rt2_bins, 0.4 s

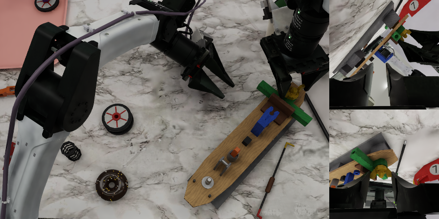R 329 -221 98, -4 -1 -100, 33 -94 -1, 47. L 334 -83 84, -35 -82 -45, 45 -57 69, 26. Camera 1 -1 697, 41 6 -91, 4 -100 -5

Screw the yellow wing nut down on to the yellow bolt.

0 128 127 126 129 129 121 204 128 128 128 128 128 128 180
